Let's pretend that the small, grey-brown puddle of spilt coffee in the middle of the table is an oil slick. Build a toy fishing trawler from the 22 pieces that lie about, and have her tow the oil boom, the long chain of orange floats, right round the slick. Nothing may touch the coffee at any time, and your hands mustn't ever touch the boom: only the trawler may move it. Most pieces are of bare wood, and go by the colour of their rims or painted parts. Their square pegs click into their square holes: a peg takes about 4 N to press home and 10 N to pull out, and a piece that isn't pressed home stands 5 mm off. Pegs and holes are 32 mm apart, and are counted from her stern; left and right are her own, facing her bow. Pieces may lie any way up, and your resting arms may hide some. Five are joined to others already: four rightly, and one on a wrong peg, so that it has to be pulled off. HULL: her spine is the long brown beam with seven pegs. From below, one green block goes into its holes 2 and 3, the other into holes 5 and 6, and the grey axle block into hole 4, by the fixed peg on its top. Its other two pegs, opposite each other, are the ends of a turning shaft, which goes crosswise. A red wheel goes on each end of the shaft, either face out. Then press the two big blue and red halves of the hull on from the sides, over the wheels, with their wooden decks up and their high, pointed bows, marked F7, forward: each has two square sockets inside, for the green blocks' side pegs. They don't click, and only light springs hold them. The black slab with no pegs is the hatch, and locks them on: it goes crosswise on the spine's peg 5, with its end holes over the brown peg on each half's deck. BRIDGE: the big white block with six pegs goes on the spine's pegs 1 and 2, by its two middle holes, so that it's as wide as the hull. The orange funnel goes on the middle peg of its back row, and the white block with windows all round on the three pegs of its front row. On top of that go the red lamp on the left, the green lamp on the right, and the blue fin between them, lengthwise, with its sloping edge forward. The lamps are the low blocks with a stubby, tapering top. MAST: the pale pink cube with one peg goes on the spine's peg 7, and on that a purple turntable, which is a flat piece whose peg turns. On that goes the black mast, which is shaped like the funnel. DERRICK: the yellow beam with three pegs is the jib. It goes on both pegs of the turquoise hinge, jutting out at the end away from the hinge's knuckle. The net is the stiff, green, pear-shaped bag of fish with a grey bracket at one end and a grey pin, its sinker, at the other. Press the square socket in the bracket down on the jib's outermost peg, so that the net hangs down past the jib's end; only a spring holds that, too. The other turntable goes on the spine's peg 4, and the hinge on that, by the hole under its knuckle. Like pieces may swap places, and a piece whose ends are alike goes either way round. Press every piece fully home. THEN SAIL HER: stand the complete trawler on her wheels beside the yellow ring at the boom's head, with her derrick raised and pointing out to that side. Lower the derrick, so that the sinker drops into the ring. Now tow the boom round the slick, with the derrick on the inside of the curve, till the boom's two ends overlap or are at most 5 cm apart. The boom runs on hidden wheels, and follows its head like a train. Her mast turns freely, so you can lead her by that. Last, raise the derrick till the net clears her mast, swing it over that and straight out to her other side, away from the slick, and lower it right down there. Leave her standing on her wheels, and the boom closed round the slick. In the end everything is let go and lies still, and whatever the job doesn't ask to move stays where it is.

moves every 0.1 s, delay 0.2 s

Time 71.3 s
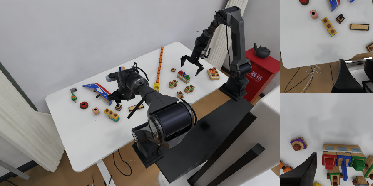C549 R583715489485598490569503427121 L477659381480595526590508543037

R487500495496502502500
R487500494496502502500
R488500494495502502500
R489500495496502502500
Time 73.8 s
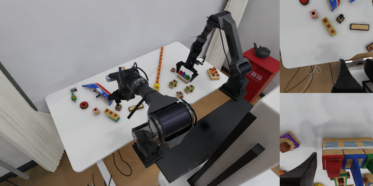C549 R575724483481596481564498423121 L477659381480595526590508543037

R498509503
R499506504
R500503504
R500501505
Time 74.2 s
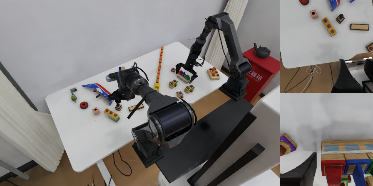C549 R575726483481596481564498423121 L477659381480595526590508543037

R500501505
R500501505502500500460
R501501504502500500460
R501501503501500500460
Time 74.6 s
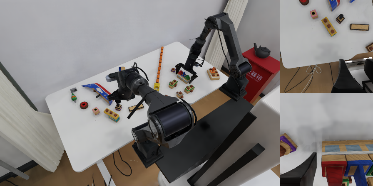C549 R575727483481596481564498424114 L477659381480595526590508543037

R501501502501500500460
R500500501500500500460
R500500500500500500460
hold
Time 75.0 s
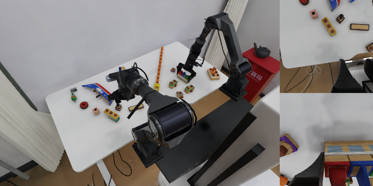C549 R574727483480596482565499424095 L477659381480595526590508543037

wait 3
R500491500
R500483500
R504466508501502501490
R509453514501503502490
R520447522501507504490
R529447528501510505490
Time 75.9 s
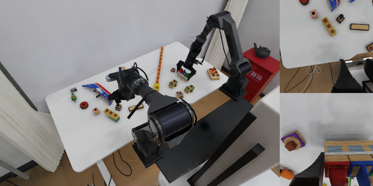C549 R574723485480597485564501423095 L477659381480595526590508543037

R536447529502511505490
R539447528503511505490
R542447525504511504490
R544447522505511504490
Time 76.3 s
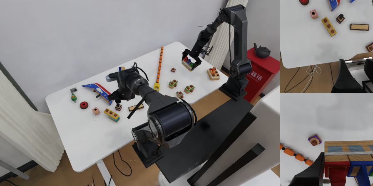C549 R582704497472596492554509416095 L477659381480595526590508543037

R546446518505511503490
R548446514506511502490
R550446509506511501490
R551446504506511500490
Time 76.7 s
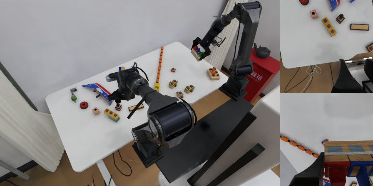C549 R595688505467594503541517411095 L477659381480595526590508543037

R552447498505511499490
R552447493505511498490
R552448486505512497490
R552449482505512497490
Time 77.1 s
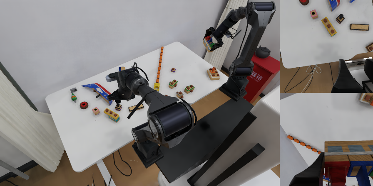C549 R609673508466593513530524408095 L477659381480595526590508543037

R549463480503512496490
R546477480501512496490
R540486483500511497490
R528507490497507498490
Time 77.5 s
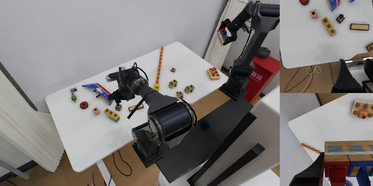C549 R628657505472593525515530406095 L477659381480595526590508543037

R517525497495503500490
R512537502493501500490
R510530501495501500490
R507531502495501500490
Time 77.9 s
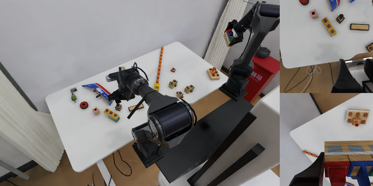C549 R636659503474594524509527404095 L477659381480595526590508543037

R505535501495501500490
R503542502494501501490
R501531501496500501490
R500531499496500500490
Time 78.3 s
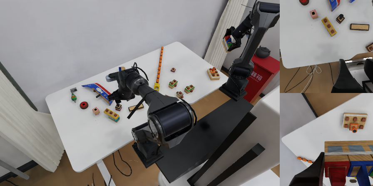C549 R638669503474595518508521403095 L477659381480595526590508543037

R499534497495500500490
R498541496493500500490
R498531496495500501490
R498531494495500500490
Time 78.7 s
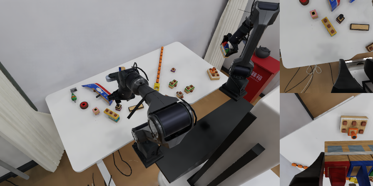C549 R638683503474596512507514401095 L477659381480595526590508543037

R498534491494500500490
R497540489493499500490
R497530490495499500490
R497526491496499500490
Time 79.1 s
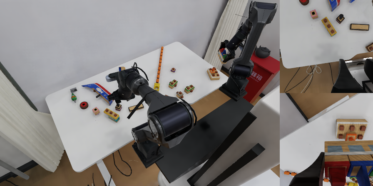C549 R637695502473596506507508401095 L477659381480595526590508543037

R498525491496500500490
R497525491496500500490
R497522491496500500490
R497517492
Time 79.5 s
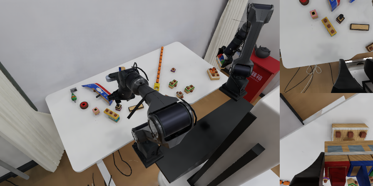C549 R637704499474597501508503400095 L477659381480595526590508543037

R498512493
R498509495
R498509496
R499509496
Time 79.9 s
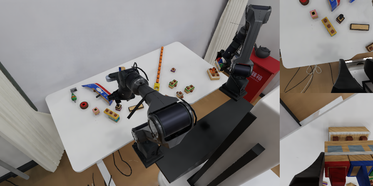C549 R637710498474597499508501400095 L477659381480595526590508543037

R499509496
R498508496
R498507496
R498504496
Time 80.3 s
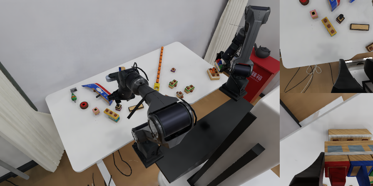C549 R637713497474597499508501400095 L477659381480595526590508543037

R498502496
R498501496
R498500496
R498500496
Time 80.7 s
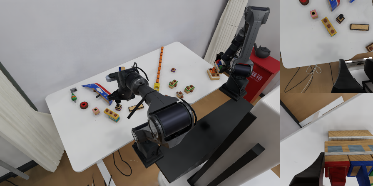C549 R637714498475597499507501400095 L477659381480595526590508543037

R498500496
R499500497
R499500498
hold
hold
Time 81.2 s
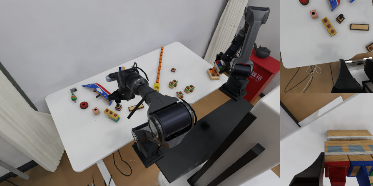C549 R637715497474597498508500400095 L477659381480595526590508543037

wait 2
R498501498499499500490
R497502497
R496504496
R496505496498500501490
R498504498
R500503500
R500501501
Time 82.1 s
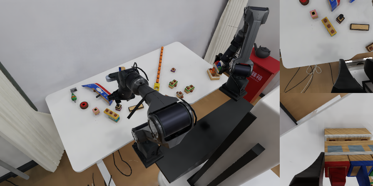C549 R635716495474596497509499400095 L477659381480595526590508543037

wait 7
R500501502
R500502502
R500502501
R501502501
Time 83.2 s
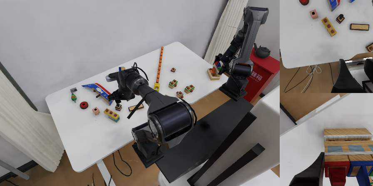C549 R635716495473596496509498400095 L477659381480595526590508543037

R501503501
R500504501
R500503500
R501502500
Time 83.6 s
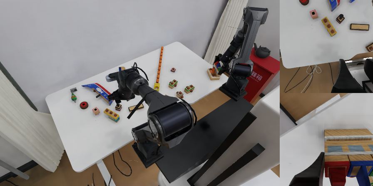C549 R635717495473596496508498400095 L477659381480595526590508543037

hold
hold
R501504499
R501507499501500499490
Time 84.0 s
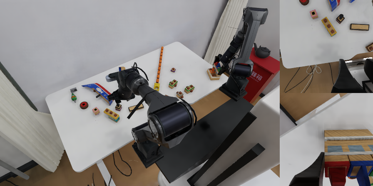C549 R635717495473596496508498400095 L477659381480595526590508543037

R501508498
R501509496
R501510493499500498490
R502512491
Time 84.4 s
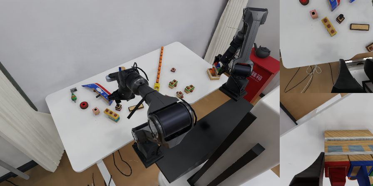C549 R635718496473596497509499400095 L477659381480595526590508543037

R502513490497500498490
R502513490497500498490
R502512491497500498490
R502512491497500498490
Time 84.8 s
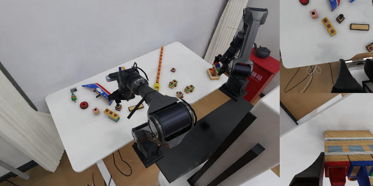C549 R635718496473596498509500400095 L477659381480595526590508543037

R502511491497500498490
R502511491497500498490
R502511491497500498490
R502511491497500498490
R502511491497500498490
R503511491497500498490
R503511491497500498490
R503511491497500498490
R502511491497500498490
R502511491
R502511491497500498490
R503511491496500498490
R503511491495500499490
R503511491494500499490
R502511490496500500490
